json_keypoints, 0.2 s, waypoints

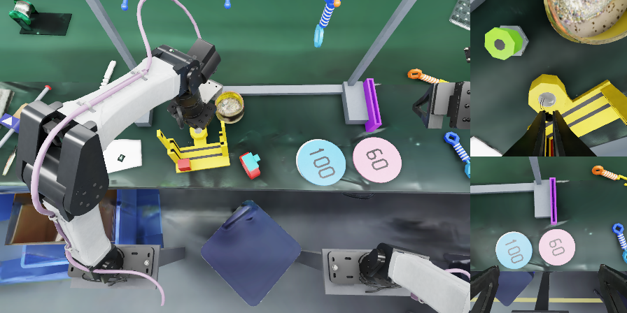R 281 -351 294, 45 3 -89, 0 -100 -3, 90. L 351 118 69, 2 -1 -100, -47 -88 0, 6. Camera 55 3 715, 30 2 -95, 2 -100 -2
{"right": {"points": [227.1, -354.3, 401.3, 281.3, -296.5, 295.8, 281.4, -406.0, 292.8]}, "left": {"points": [348.5, 119.1, 189.1, 344.7, 106.7, 69.1, 357.0, 129.7, 69.1]}}

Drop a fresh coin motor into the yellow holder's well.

{"right": {"points": [227.1, -354.2, 401.4, 281.2, -296.4, 296.0, 281.4, -405.9, 292.9]}, "left": {"points": [350.5, 120.3, 169.0, 345.2, 110.9, 49.0, 355.6, 130.0, 49.0]}}
